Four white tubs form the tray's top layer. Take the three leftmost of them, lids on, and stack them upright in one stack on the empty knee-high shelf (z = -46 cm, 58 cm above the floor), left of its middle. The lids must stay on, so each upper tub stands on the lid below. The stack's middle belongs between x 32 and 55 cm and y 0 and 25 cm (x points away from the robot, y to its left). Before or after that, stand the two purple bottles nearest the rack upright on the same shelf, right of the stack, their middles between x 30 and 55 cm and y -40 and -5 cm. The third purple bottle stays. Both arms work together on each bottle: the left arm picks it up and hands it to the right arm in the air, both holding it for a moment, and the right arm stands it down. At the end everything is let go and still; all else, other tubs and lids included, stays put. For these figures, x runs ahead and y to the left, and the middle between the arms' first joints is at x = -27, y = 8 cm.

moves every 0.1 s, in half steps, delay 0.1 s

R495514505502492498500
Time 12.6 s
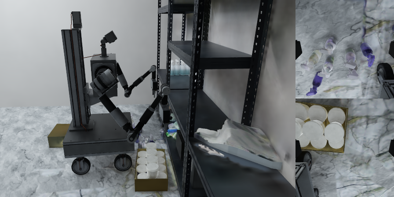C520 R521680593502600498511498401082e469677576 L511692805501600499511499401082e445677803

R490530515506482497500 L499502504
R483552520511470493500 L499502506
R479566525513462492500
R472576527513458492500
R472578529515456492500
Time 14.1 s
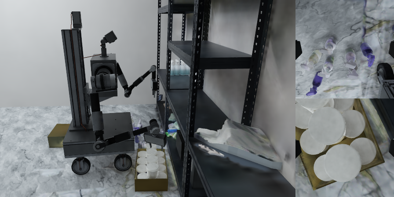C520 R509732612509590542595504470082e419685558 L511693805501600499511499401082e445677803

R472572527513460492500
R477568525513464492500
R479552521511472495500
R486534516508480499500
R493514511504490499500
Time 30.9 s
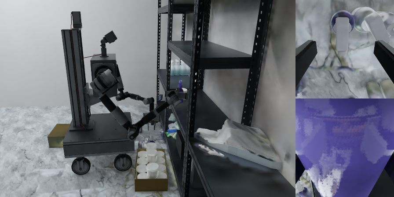C520 R563643663540535585591499458054e470678595 L503750724499600500402499479053e439683785

R582508487500524500490 Le485506488
R556504491500518500490 L496500498
R527502495500508500490
R506500499
Re499500510
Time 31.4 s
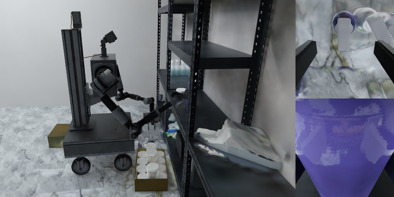C520 R576644661550535579584499446054e472677597 L504749724500600500402500479053e439683784

Re499500510
hold
hold
hold
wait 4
R500510500 L502522500500502500490
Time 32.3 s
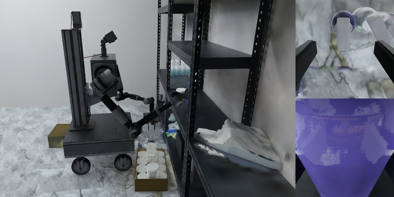C520 R576644660551535579584499446054e471677598 L504749724500600500402500479053e438683784

R500518500 L502542498500506500490
R500522500 L500558500500506500491
R500522500 L500566500500506500493
R500522500 L498560502
R500520500 L498550502e488504486
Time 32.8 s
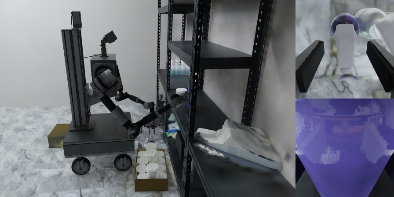C520 R576649660551535579584499446054e469679598 L504764724500600500401500483039e438684783

R500512500 L498542500e488504486
R500504500 L496538498
R500502500500502500529 L498522500500500500461
R500500500500502500529 L500506502500500500461
R500500500500500500516 L500500500500500500483
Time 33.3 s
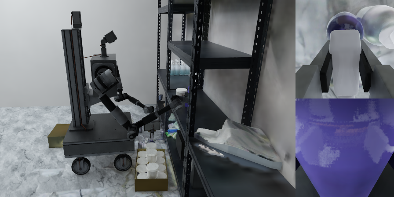C520 R576650661551534579584498446082e468679598 L504771724500600500401500483017e436684781

L500500500500500500483
L500500500500500500483
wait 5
R486496482 L504478502
R475492462 L507456505
R457486446500498500500 L511436506
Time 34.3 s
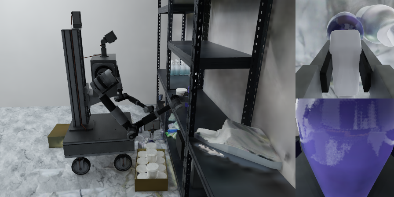C520 R574648657551534579584498446082e467680596 L504767724500600500401500484017e437684782

R442486438500494500500 L513422506
R417488475500480500500 L509400505
R397492517500468500500 L504384501
R390494540500462500500 L504378497
R391494546500460500500 L504376497
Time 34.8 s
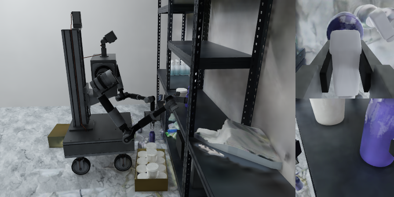C520 R550645655533534588594499466082e462682590 L505740726499600501401499484017e441682782

R391496548500460500500 L508376487
R391498548500460500500 L509378479
R402526554500468500500 L511380465
R416552558500476500500 L514384453498502498490
R438582555500486500500e426526529 L515386447e568450458
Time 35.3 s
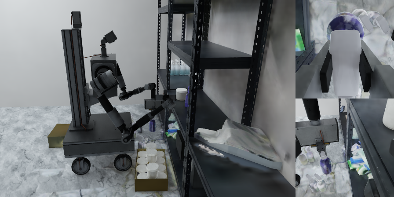C520 R524650668503535594600499497082e455685592 L507709720499600500401499484017e451675774

R459600551e412526527 L515384446498504498490e572440461
R468608548500502502500 L516392454
R470610546 L514400455500504498490
R470610546499502504500 L509424465e549448478
R471610549 L507446475e544454500
